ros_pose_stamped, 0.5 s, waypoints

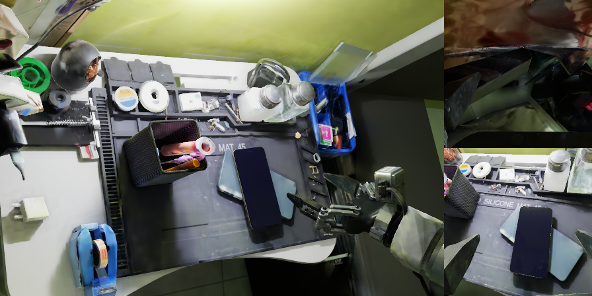R 260 -337 130, 60 29 -74, 30 -94 -13, 101. L 420 570 173, 50 -28 -82, -48 -88 1, 101. Camera 149 209 697, 23 -56 -80, -15 -83 54
right_pose: {position: {x: 0.2596, y: -0.3374, z: 0.1295}, orientation: {x: -0.925, y: -0.122, z: -0.340, w: 0.113}}
right_gripper: {position: 0.1014}
left_pose: {position: {x: 0.4202, y: 0.5704, z: 0.1726}, orientation: {x: 0.924, y: -0.234, z: 0.290, w: 0.080}}
left_gripper: {position: 0.1014}

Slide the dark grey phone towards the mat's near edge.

right_pose: {position: {x: 0.2332, y: -0.3363, z: 0.0948}, orientation: {x: -0.965, y: -0.051, z: -0.257, w: 0.013}}
